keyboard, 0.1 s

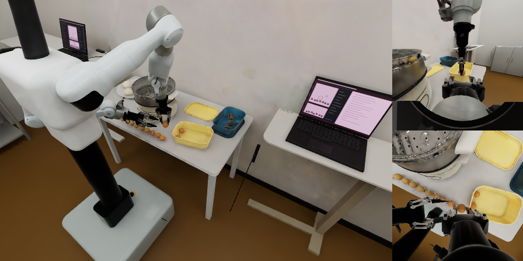R -186 793 926, 0 100 0, 100 0 -7, 36. L -243 789 929, 95 31 -4, -4 0 -100, 62. Camera 913, 0 68 74, 100 0 0

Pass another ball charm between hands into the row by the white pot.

R> a5 x12 L> d4 f1
